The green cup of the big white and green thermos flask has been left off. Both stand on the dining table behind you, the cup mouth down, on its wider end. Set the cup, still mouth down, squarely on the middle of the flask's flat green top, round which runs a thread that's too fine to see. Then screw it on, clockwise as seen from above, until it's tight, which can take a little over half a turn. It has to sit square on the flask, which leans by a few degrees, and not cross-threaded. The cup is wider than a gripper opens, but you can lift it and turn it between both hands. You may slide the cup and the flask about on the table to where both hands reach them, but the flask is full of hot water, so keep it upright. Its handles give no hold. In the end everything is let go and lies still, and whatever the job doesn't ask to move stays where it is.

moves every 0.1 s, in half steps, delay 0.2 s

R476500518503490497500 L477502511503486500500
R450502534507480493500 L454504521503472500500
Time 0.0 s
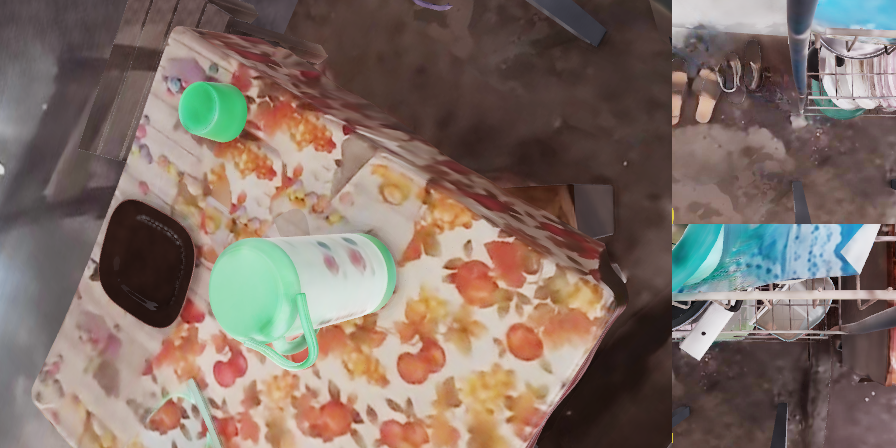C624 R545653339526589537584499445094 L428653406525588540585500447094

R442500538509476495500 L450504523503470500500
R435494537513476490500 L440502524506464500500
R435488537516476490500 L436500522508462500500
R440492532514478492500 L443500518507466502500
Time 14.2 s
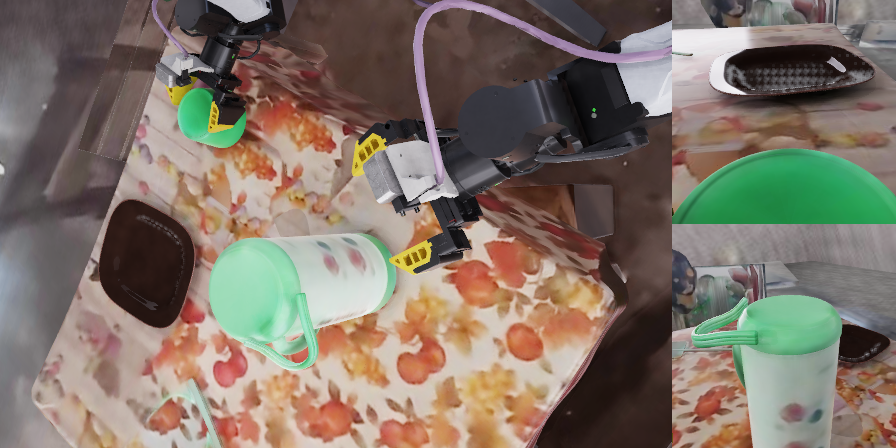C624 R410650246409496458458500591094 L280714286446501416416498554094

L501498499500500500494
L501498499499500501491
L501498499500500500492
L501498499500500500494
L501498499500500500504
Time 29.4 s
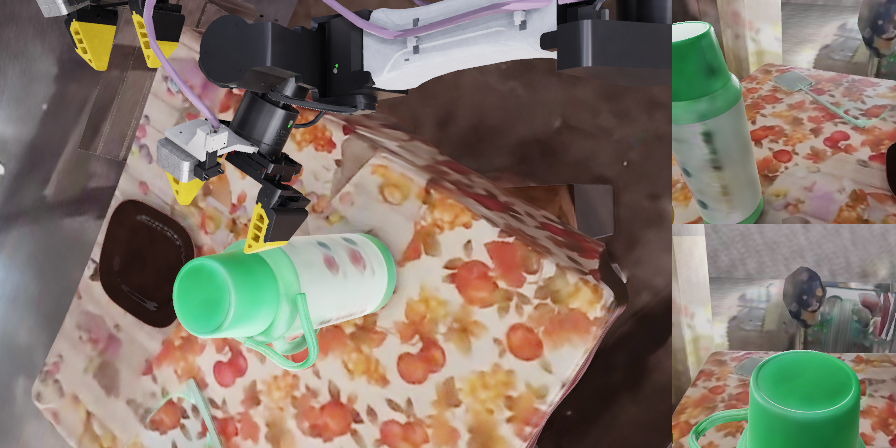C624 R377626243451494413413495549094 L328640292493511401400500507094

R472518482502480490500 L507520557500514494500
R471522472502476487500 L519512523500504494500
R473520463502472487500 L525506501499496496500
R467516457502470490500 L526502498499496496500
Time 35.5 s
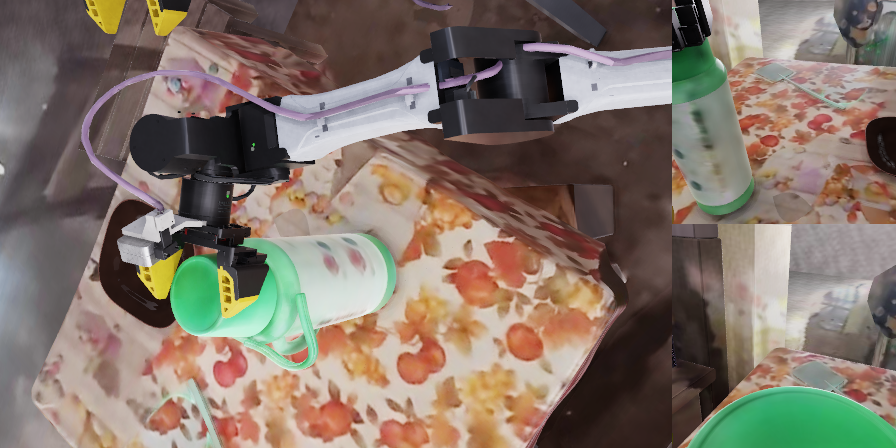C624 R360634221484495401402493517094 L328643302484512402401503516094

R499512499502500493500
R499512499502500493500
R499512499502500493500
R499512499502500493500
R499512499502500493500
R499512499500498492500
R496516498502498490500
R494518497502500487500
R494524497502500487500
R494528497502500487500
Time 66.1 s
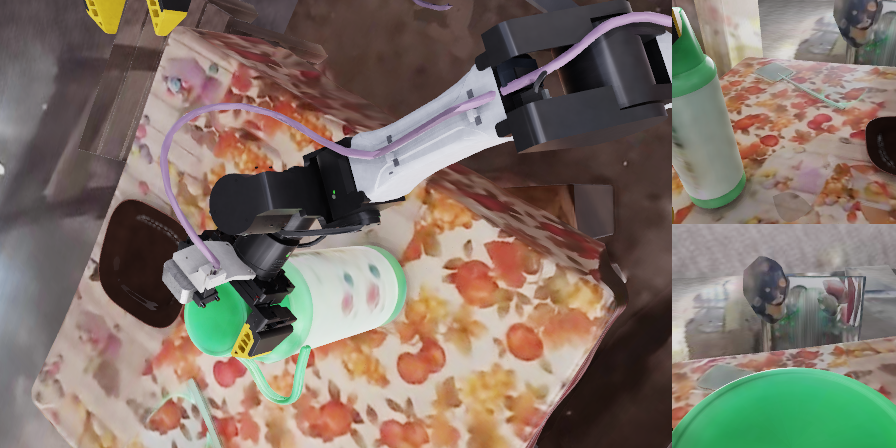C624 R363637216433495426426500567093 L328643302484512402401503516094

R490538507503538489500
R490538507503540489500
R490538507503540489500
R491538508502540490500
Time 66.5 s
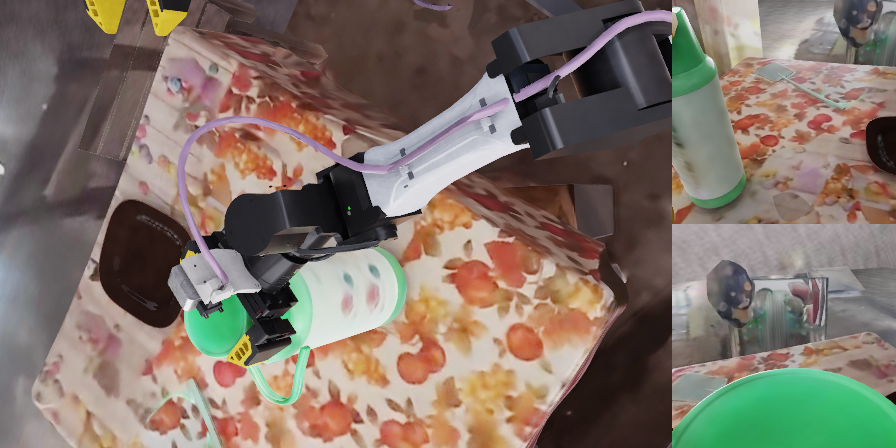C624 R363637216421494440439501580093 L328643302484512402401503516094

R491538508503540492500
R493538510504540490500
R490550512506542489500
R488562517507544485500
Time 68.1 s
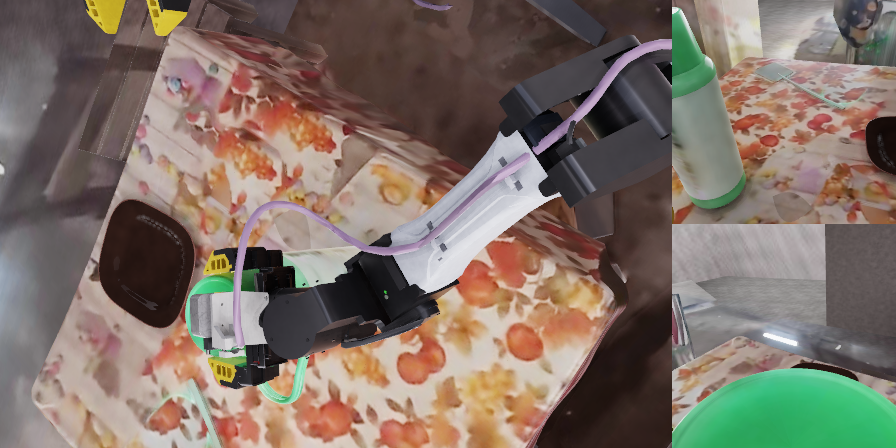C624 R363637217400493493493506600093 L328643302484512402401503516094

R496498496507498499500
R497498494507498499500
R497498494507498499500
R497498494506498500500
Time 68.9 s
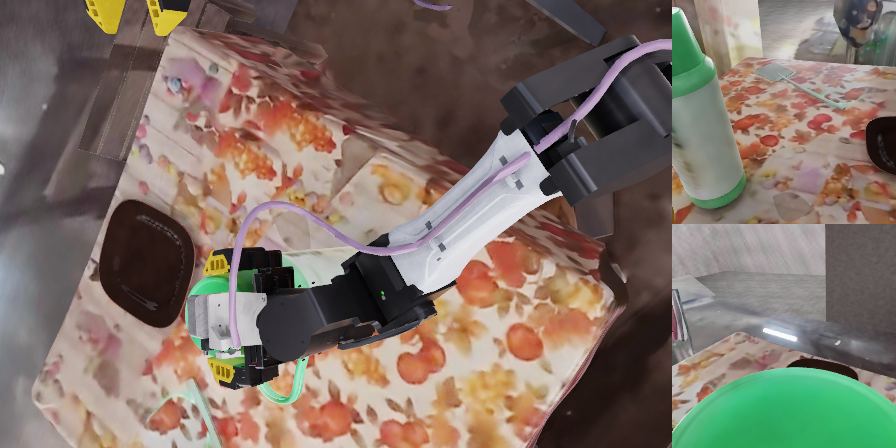C624 R363637217400495493493506600093 L328643302484512402401503516094

R500498497506498500500
R500498497506498500500
hold
hold
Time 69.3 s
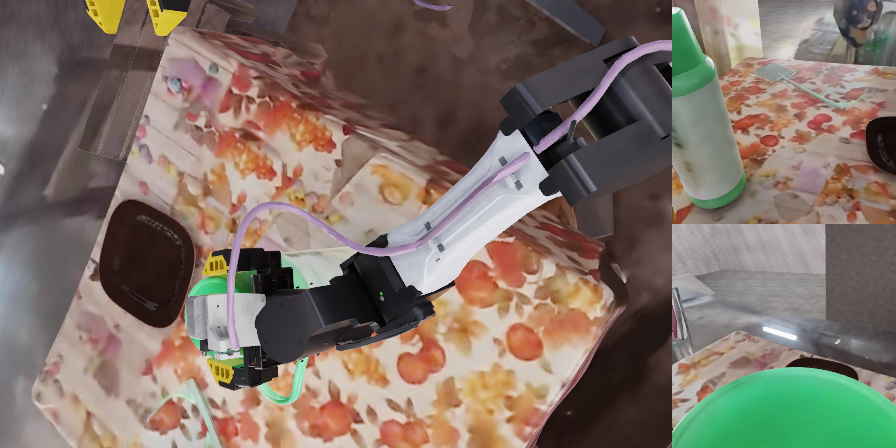C624 R363637217400496493493506600093 L328643302484512402401503516094

R499508499506498500500
R497518497507498499500
R496528496509498497500
R493538496509498495500
R494538497509508495500
R494538497509516495500
R494538497507526493500
R493538504507534493500
R494538508506536492500
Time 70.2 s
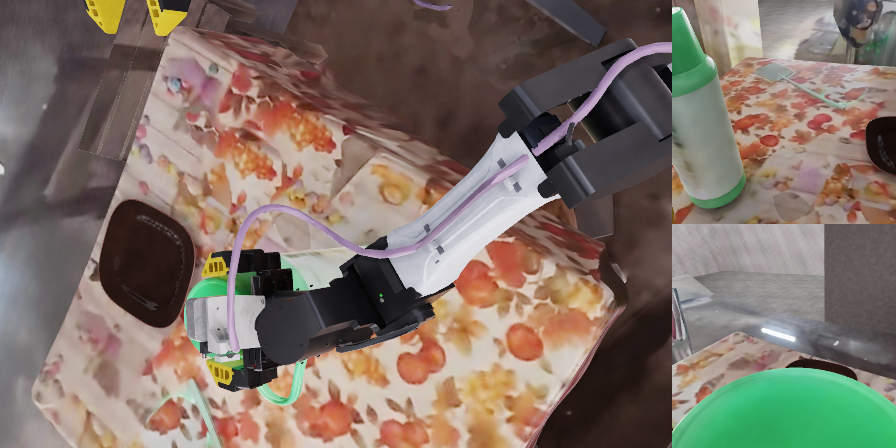C624 R362637216400495495495505600093 L328643302484512402401503516094

R495540513504538490500
R494540517504540490500
R494540520504540490500
R495540521503540492500
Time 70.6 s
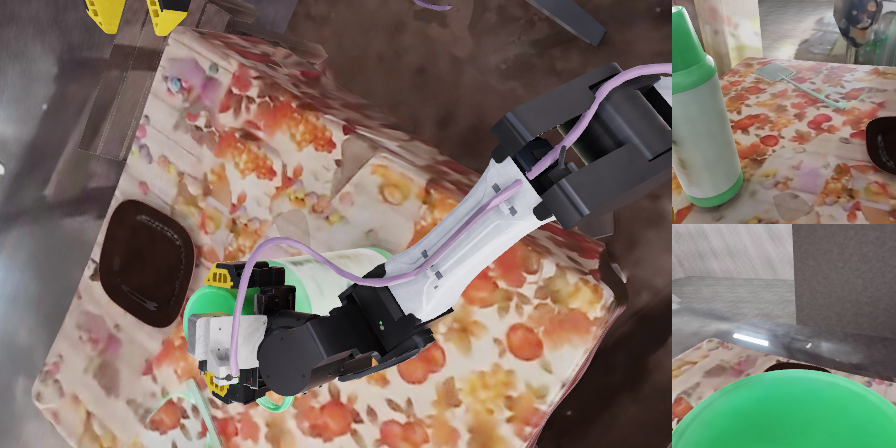C624 R362637215400494508508504600093 L328643302484512402401503516094

R495540524502540490500
R495552530505546487500
R496564534506550486500
R499570542507554485500
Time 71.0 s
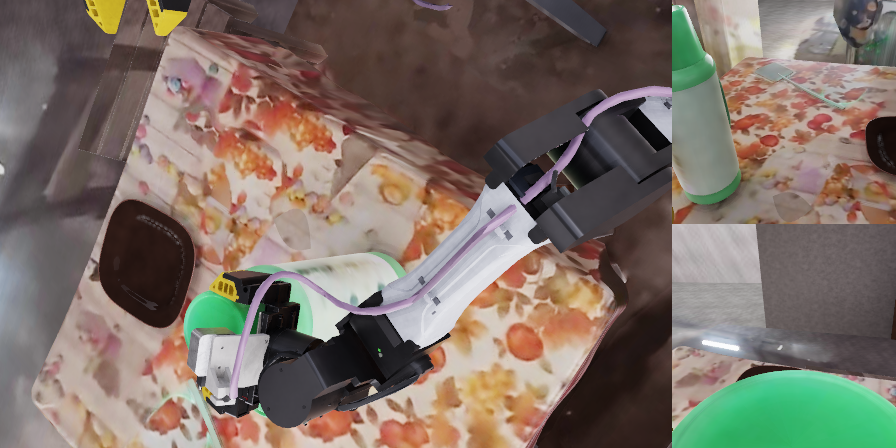C624 R362637213403494523523505597093 L328643302484512402401503516094

R500576547508556482500
R497574547508554482500
R497572547509554480500
R499570548509554480500
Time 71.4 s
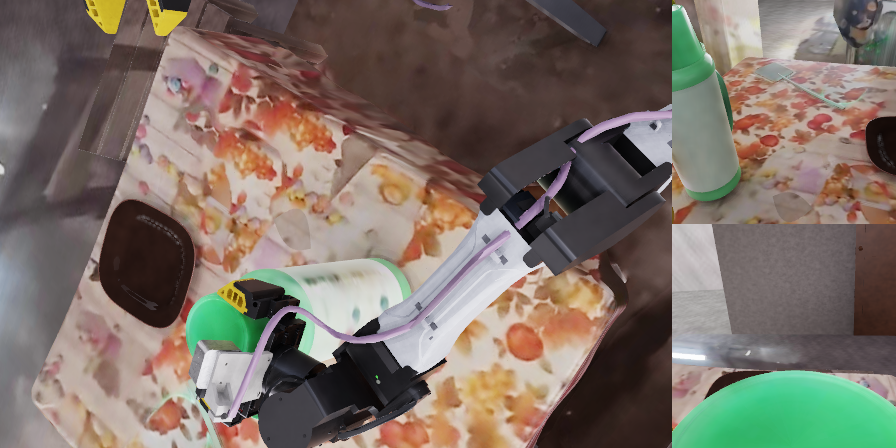C624 R363637213407494537537507593093 L328643302484512402401503516094

R499570548509556480500
R500560547509546483500
R500550544509536483500
R498534541507526487500
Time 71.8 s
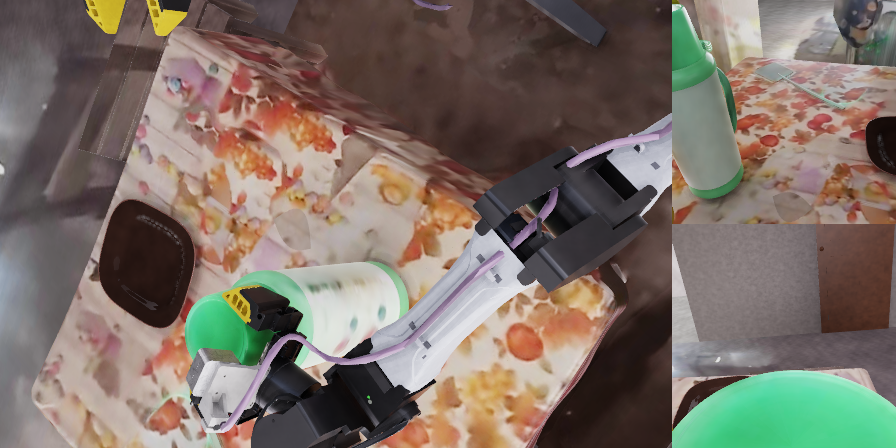C624 R363637213414495550550510586093 L328643302484512402401503516094

R495518538506522489500
R496508537504518490500
R496498537502514493500
R499498540502514493500
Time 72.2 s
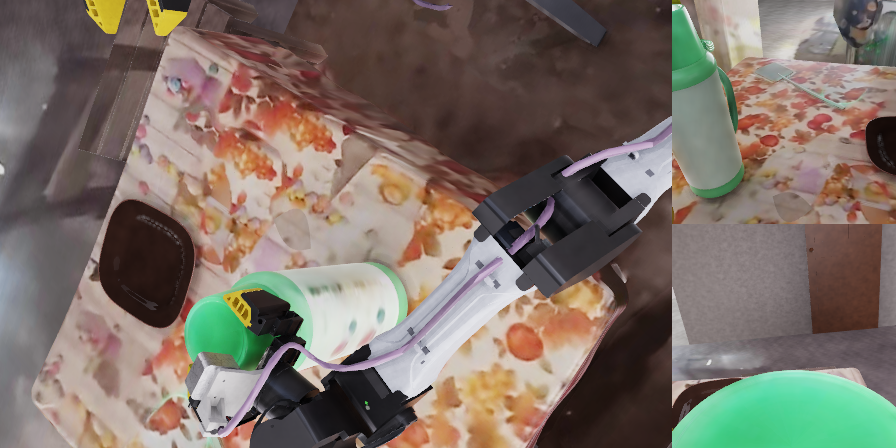C624 R363637213415495553552509585093 L328643302484512402401503516094

R499498540502514493500
R499500540502514493500
R499500540503516494500
R500500541502516496500
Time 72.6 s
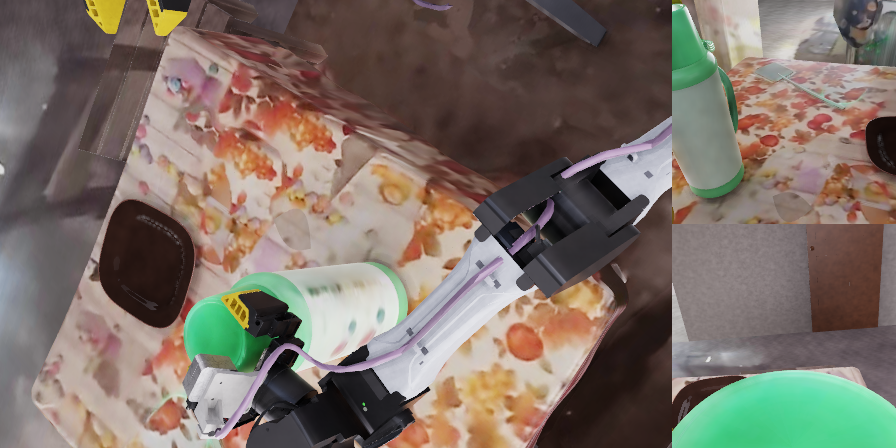C624 R362637212415495552552508585093 L328643302484512402401503516094

R500500541502516496500
R500500538502516496500
R500500538502514496500
R501500535500514497500
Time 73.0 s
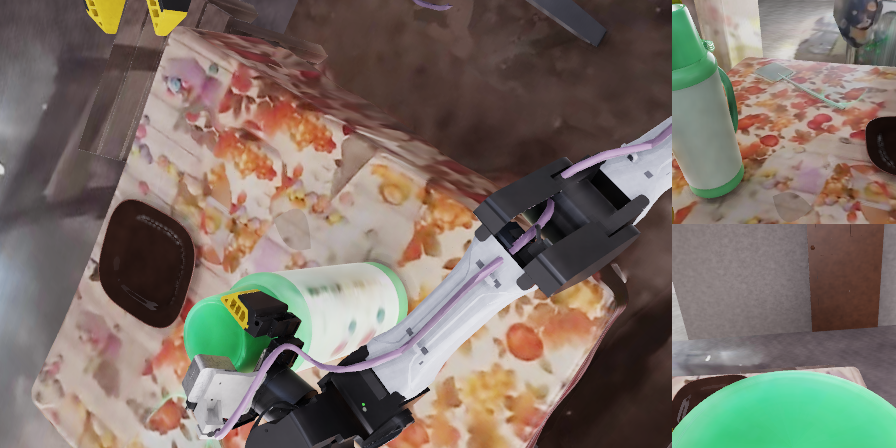C624 R362637213415496552552508585093 L328643302484512402401503516094

R501500530502512496500
R502502520502508496500
R505504511503506494500
R506504503503502494500
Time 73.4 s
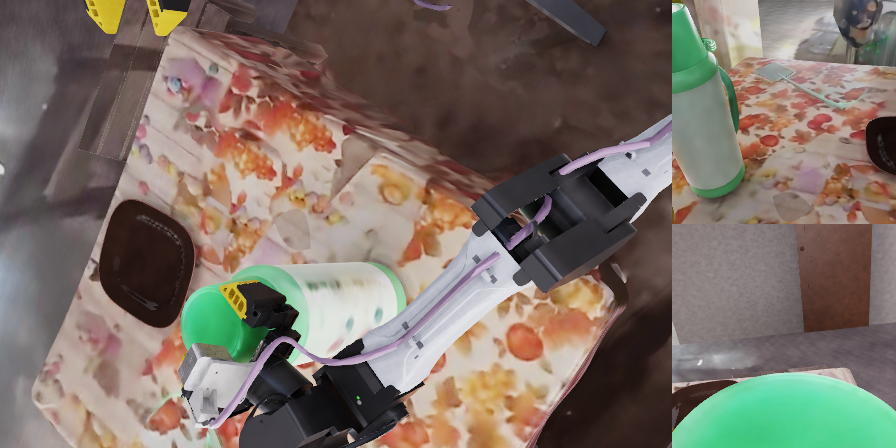C624 R362636216417496556555509583093 L328643302484512402401503516094

R504506496504500496500
R503506494
R502506493
R500506492
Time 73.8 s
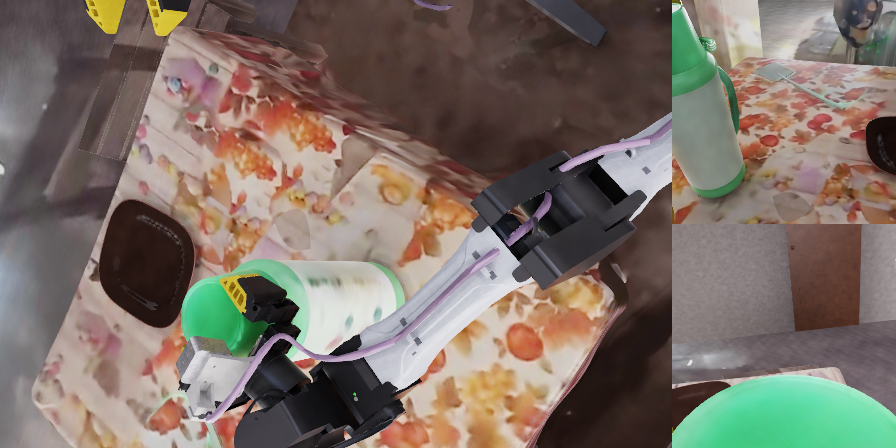C624 R362636218419497558558508581093 L328643302484512402401503516094

R499506493
R499506493
R499506493
R497506491
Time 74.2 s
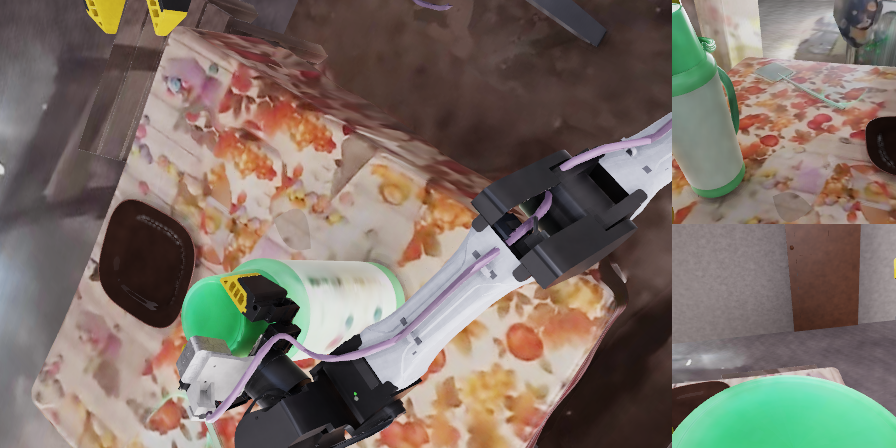C624 R363636218419496558558508581093 L328643302484512402401503516094

R498506483
R498506474
R498506469
R499506465
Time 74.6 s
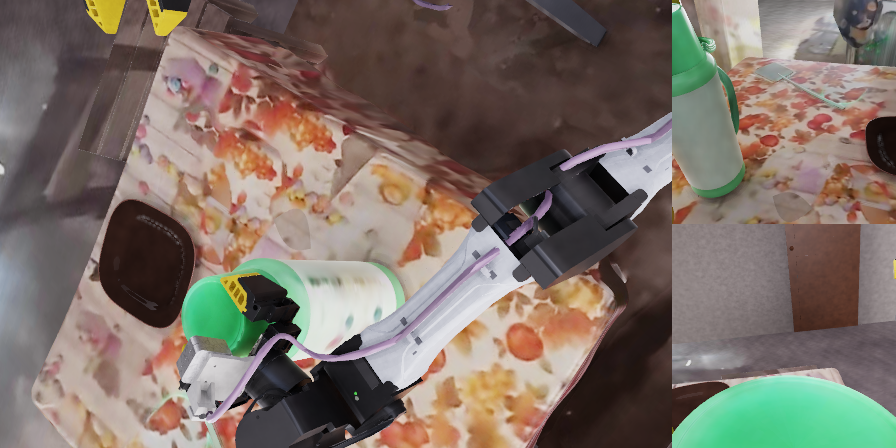C624 R363636218419496558558508581093 L328643302484512402401503516094

R499506465
R499506467
R498504469496498504500
R498504469493498504500
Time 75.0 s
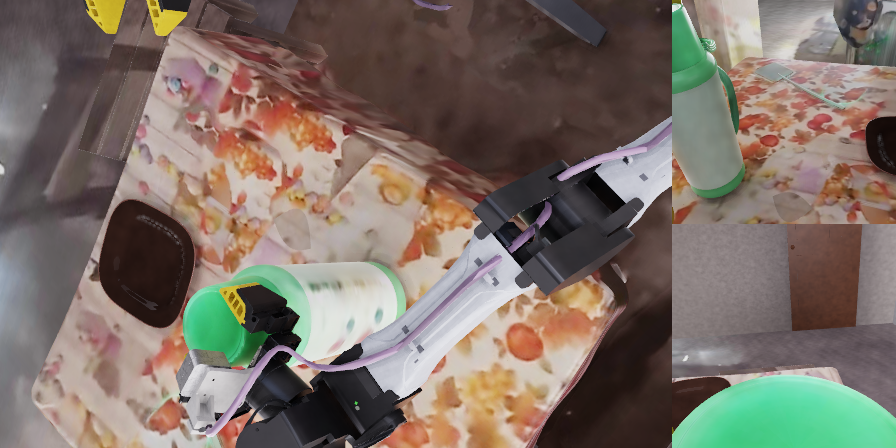C624 R363636215419497558558504581093 L328643302484512402401503516094

R498504474491498505500
R500504480493498507500
R499504484491496508500
R498504486490496510500
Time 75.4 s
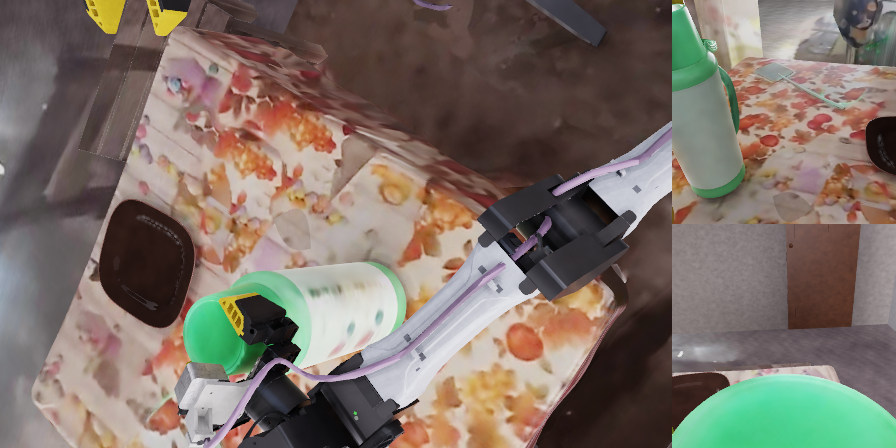C624 R363636213419497559559501581093 L328643302484512402401503516094

R498504486488496511500
R498506486488496511500
R498506486487496510500
R496506487487496510500
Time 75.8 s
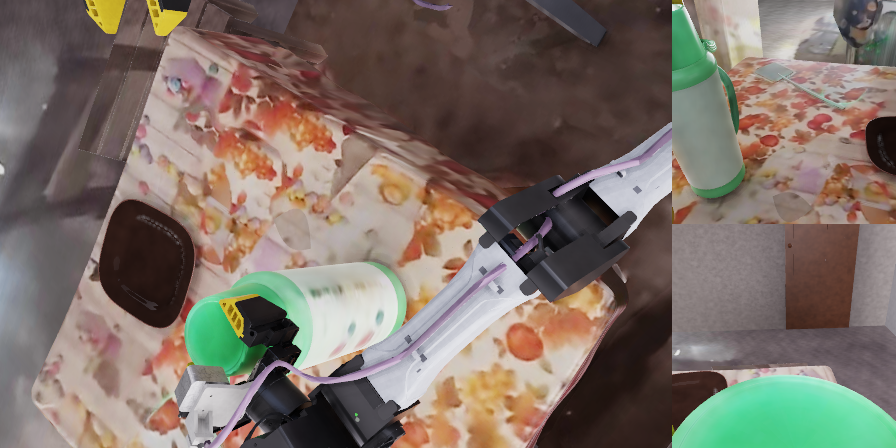C624 R363636213419497559559500581092 L328643302484512402401503516094

R496504487488496508500
R496504487490496510500
R496504487490494510500
R496504490490494510500
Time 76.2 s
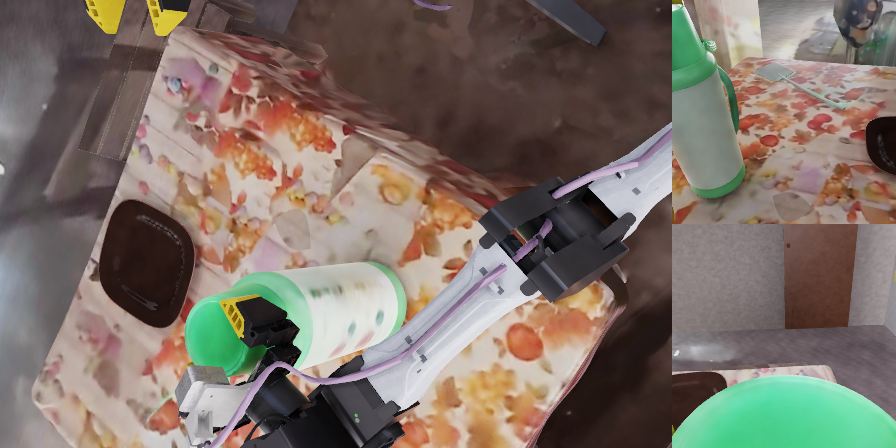C624 R363636213420497559559500580092 L328643302484512402401503516094

R496504490491494508500
R496504490491494508500
R495504491491494508500
R495504491490494507500
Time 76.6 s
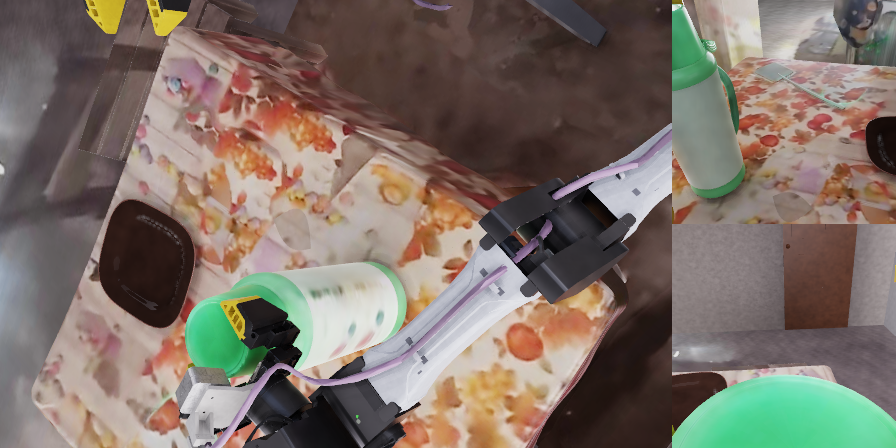C624 R363636212420497560560500580092 L328643302484512402401503516094

R495504491490494507500
R495504491490494507500
R495504491491494508500
R495504491491494508500
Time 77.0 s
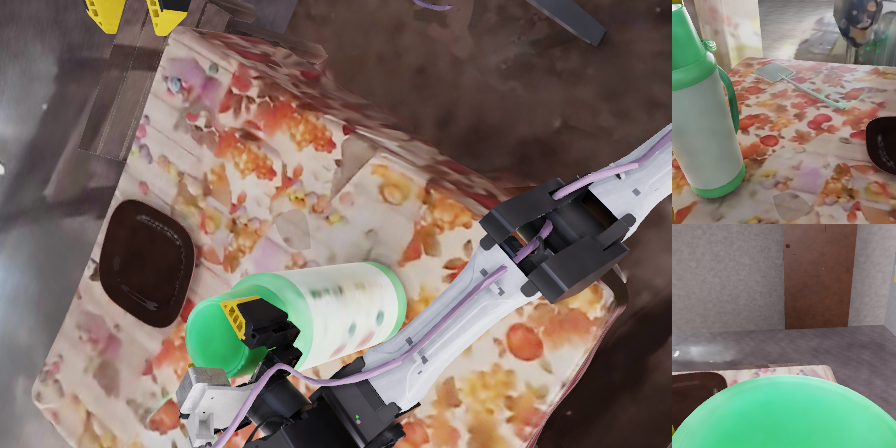C624 R363636212420497560560500580092 L328643302484512402401503516094

R495504491491494508500
R495504491491494508500
R495504491491494508500
R495504491493494507514
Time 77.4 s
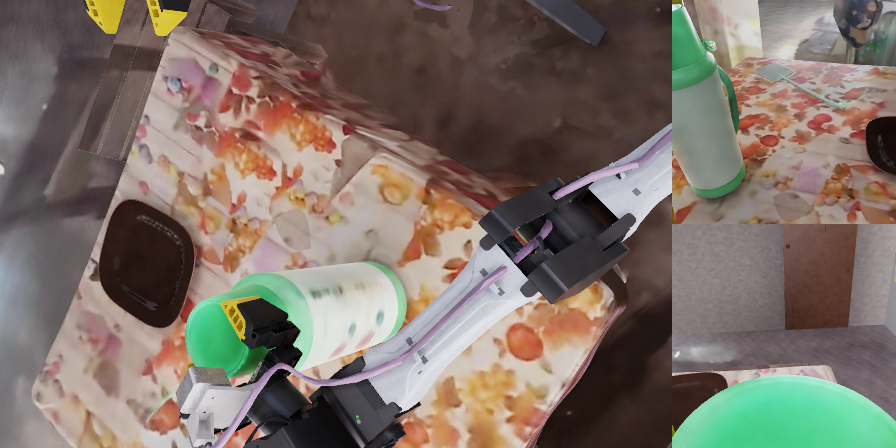C624 R363636212420497560560501580092 L328643302484512402401503516094

R495504491491494505500
R495504491491494505500
R497498494
R500494494506496497500
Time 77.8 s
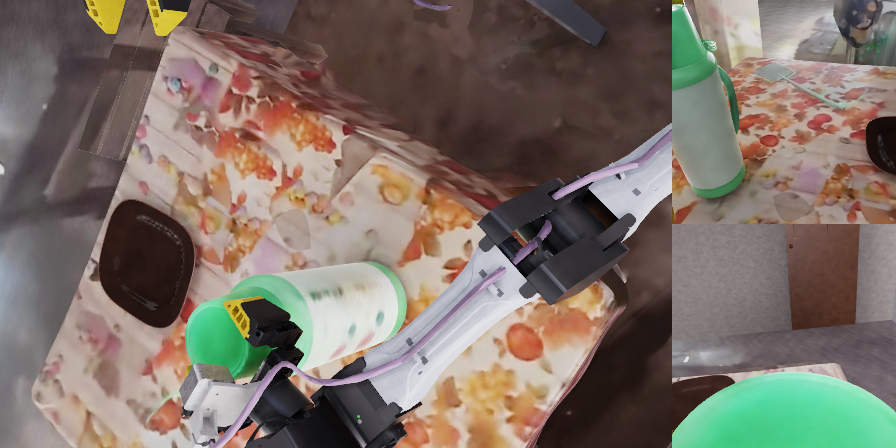C624 R363637212420497559559508580094 L328643302484512402401503516094

R500492494507496496500
R500478494507496496500
R502466496507498496500
R506452497506496497500
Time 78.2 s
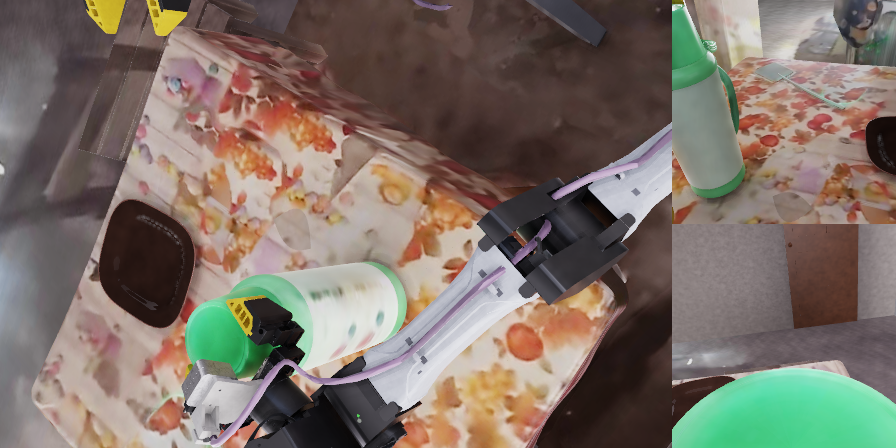C624 R363637212420497559559509580094 L328643302484512402401503516094

R511450497507494496500
R511460495509486495500
R509466492509478495500
R510466493506466497500
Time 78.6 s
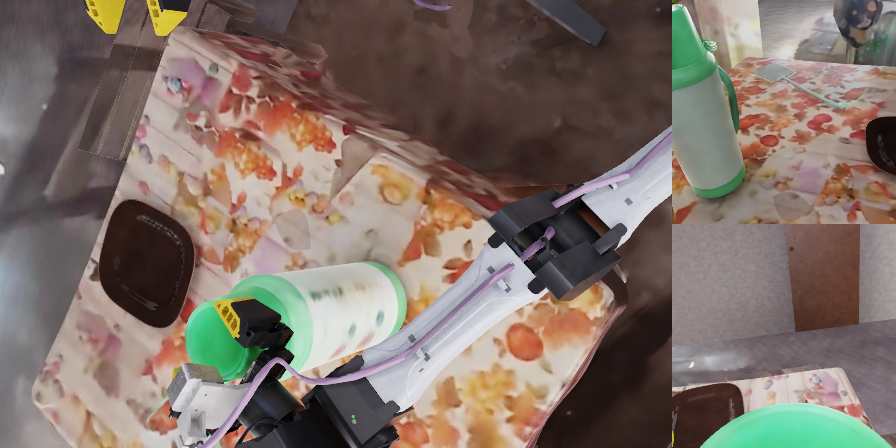C624 R363632212419497558558508581094 L328643302484512402401503516094

R517450498500454506500
R518428499485446517500
R514426498483442519500
R514426498484444518500
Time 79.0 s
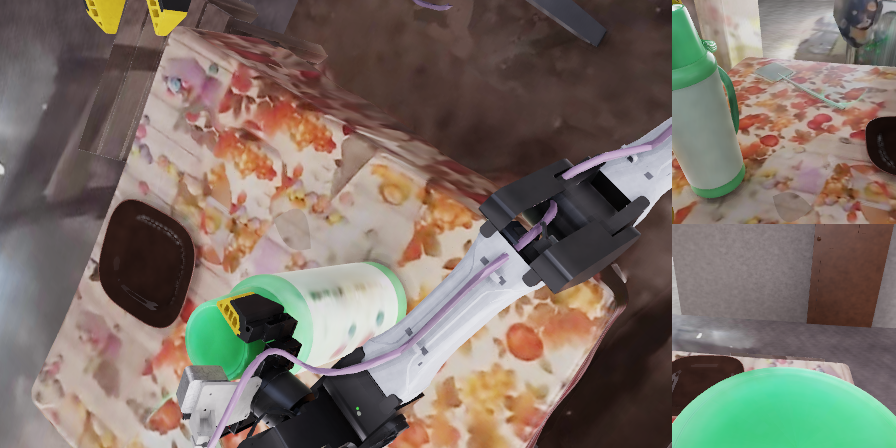C624 R363637211411500546546494589094 L328643302484512402401503516094

R514428498485444517500
R516426496487444518500
R518428496487444518500
R520428498488444517500
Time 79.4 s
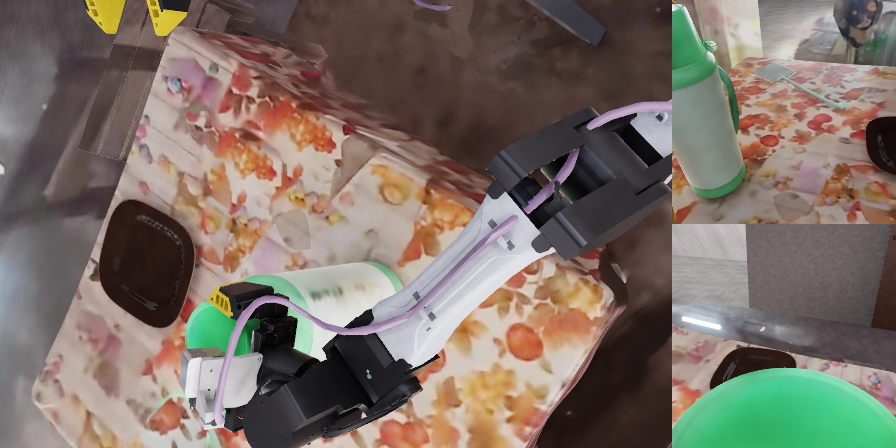C624 R363637211402502521521496598094 L328643302484512402401503516094

R523430498490444515500
R524432499490444515500
R525432501490444515500
R524434502493444515500
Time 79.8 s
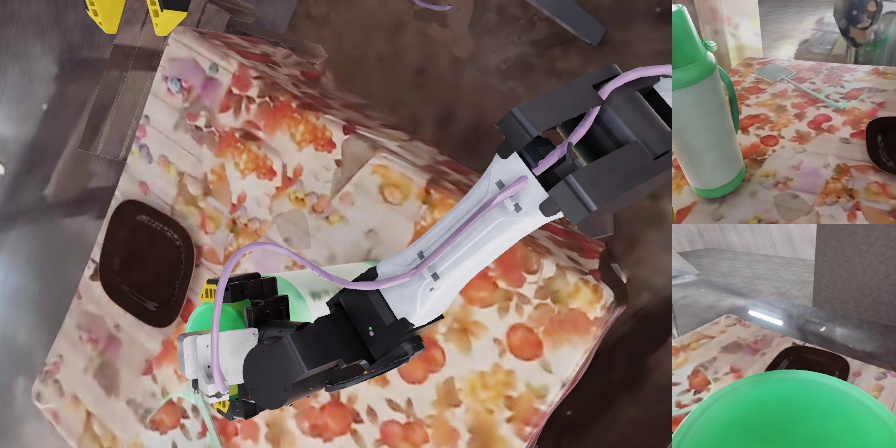C624 R363636210400502494494498600094 L328643302484512402401503516094

R524436502493444515500
R527440502493446515500
R528444504494446517500
R530448505495446515500
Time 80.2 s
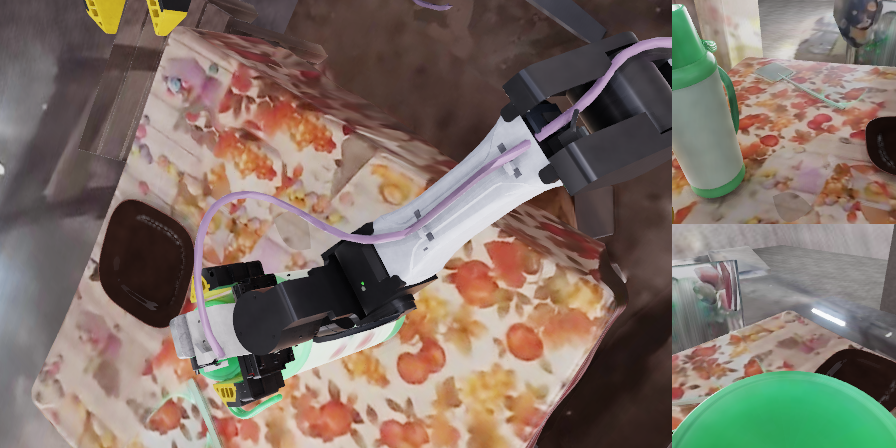C624 R362636210406503467467500594094 L328643302484512402401503516094

R528452506495446515500
R527456508497448514500
R525462506498450516500
R522466506497462514500
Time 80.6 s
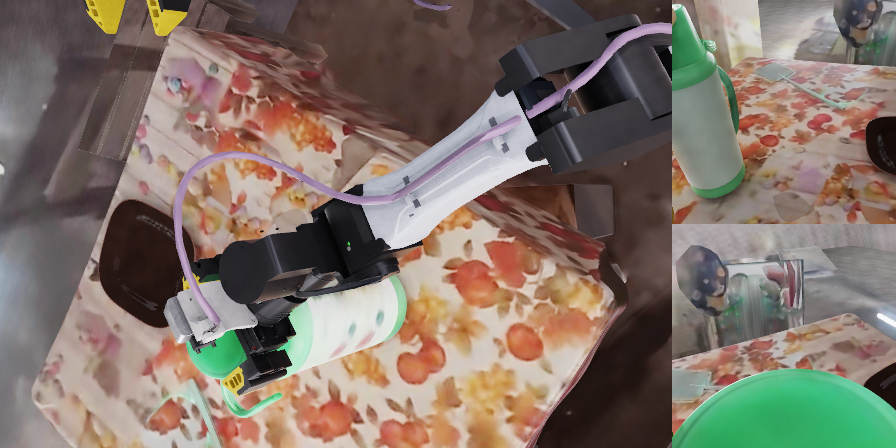C624 R363636210418502443443502582094 L328643302484512402401503516094

R517466503497476514500
R510466502497488514500
R507468499497494514500
R506468497498498513500
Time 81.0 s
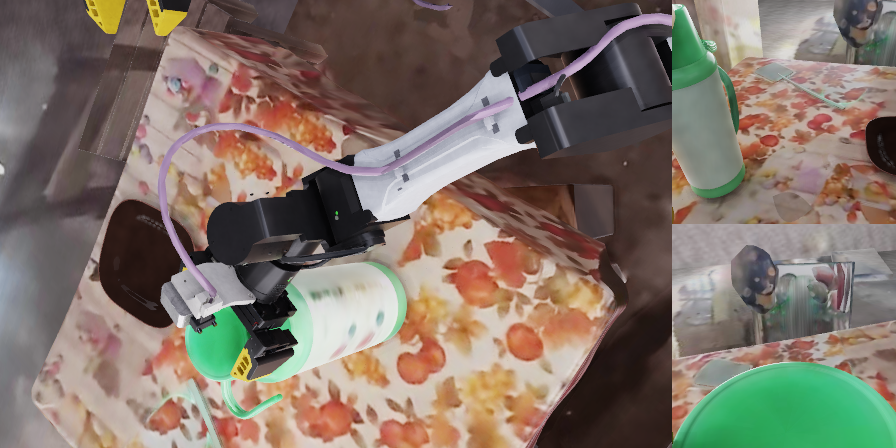C624 R365636212429500429429502571094 L328643302484512402401503516094

R504468499497498511500
R504470499497498511500
R504472499498500510500
R503478500498500507500
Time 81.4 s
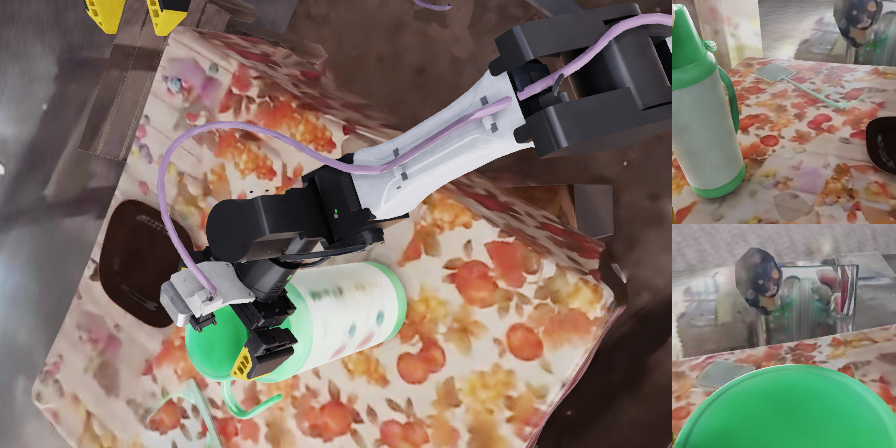C624 R366635211430499428428502570094 L328643302484512402401503516094

R503488500
R503494500
hold
hold
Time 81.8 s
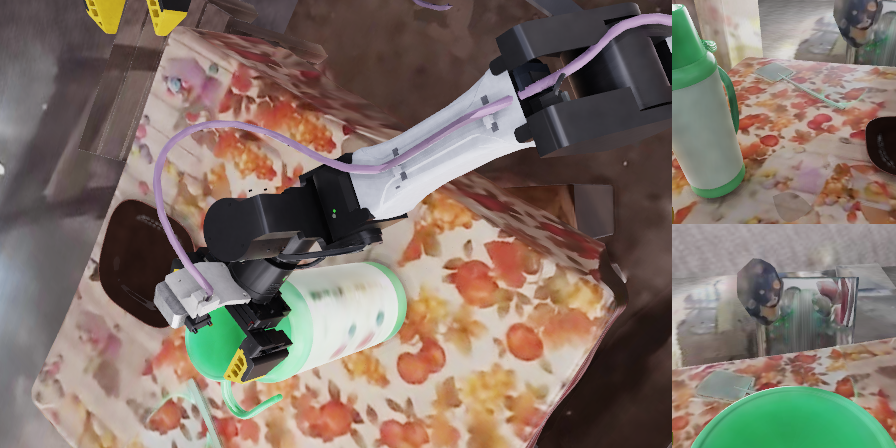C624 R366632211431496428428500569094 L328643302484512402401503516094

hold
R501504499
R501508499
R499514496
R496518493
R494522494
R492528494
R489534491
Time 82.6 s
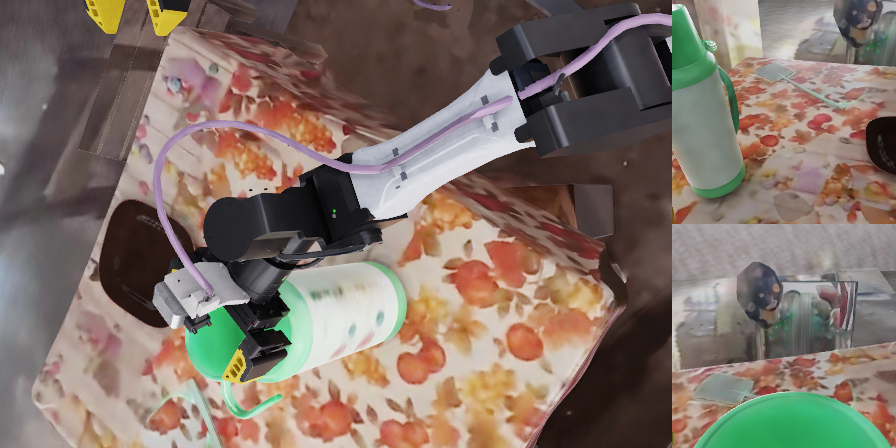C624 R366631211431494428428499569094 L328643302484512402401503516094

R486540488
R485542487
R488536490
R492526491
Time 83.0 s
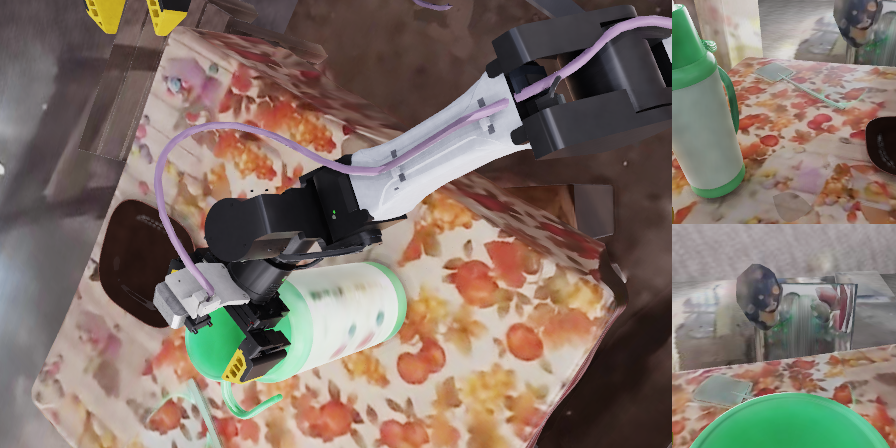C624 R365632211431494428428499569094 L328643302484512402401503516094

R496518493
R496518493
R496518493
R496518493
R496518493
R497518494
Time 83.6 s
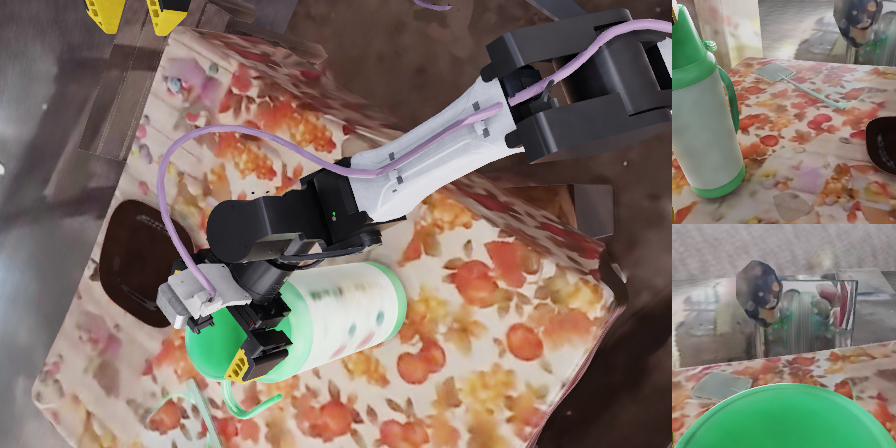C624 R364634211431494428428499569094 L328643302484512402401503516094

R497516497
R497514500
R496512501
R496512501
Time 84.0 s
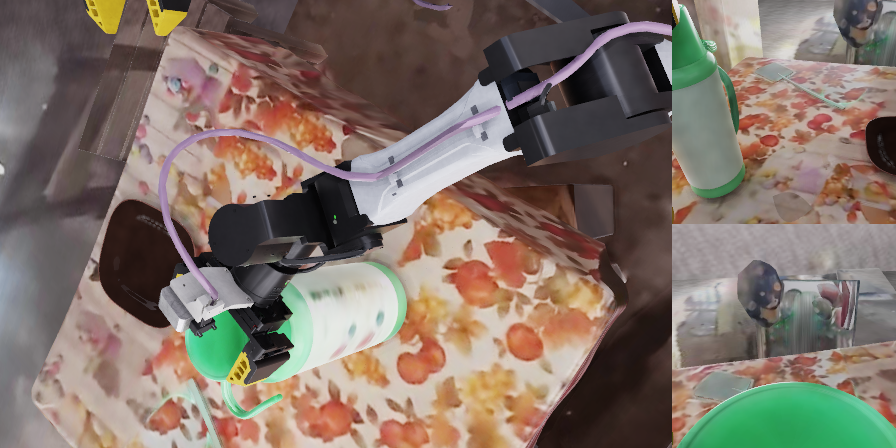C624 R364635210431494428428499569094 L328643302484512402401503516094

R497512500
R497512503
R497512503
R497510503
R499504501
hold
R498502504
